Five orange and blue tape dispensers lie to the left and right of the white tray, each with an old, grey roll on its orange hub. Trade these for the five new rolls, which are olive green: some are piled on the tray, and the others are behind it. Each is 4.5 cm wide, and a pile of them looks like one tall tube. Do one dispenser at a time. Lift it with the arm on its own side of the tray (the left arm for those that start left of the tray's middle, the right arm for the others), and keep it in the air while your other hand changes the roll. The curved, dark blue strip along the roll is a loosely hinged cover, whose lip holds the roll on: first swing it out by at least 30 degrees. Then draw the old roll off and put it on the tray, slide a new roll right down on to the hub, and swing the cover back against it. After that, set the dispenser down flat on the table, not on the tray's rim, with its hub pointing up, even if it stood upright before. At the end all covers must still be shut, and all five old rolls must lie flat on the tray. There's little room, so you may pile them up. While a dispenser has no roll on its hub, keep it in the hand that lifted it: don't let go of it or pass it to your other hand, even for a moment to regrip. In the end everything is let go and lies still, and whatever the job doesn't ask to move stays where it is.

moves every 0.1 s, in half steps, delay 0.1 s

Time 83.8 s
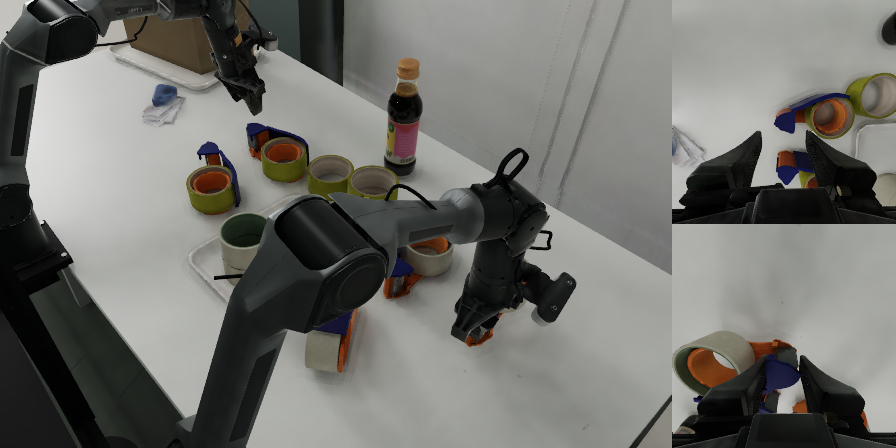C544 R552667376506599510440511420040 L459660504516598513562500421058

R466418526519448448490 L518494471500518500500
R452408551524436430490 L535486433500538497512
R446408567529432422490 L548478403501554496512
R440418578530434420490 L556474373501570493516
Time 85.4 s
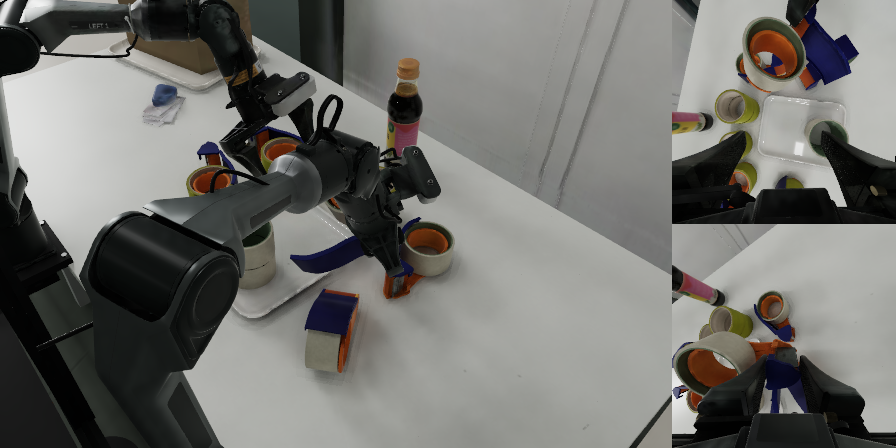C544 R516647396523590537535527411040 L484640429540590480433514427099

R438516486466464518490 L516490418499536486500
R468508491482478508490 L510496455498518493500
R487508497493490505490 L507498480497508497500
R496510502 L507500492
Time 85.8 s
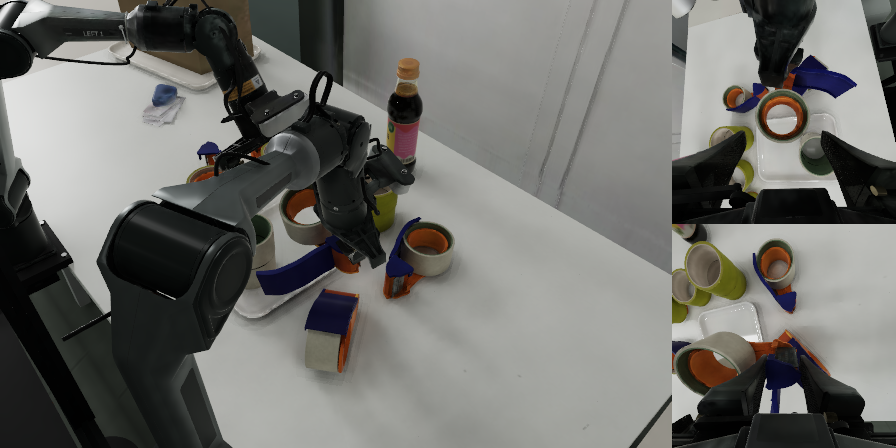C544 R506649394509597523550515415040 L486638417541587473421519442099

R500510503 L505502494
R500510503 L504506495
R500510503 L504506495
R500510503 L504506495
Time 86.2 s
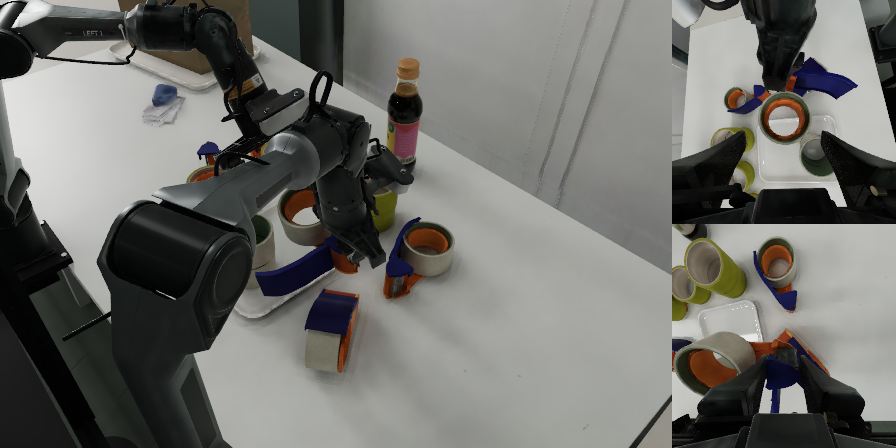C544 R506649394509597522551515415040 L486638416542586472421520442099

R500508503 L504506498
R500504503 L503504500
hold
hold
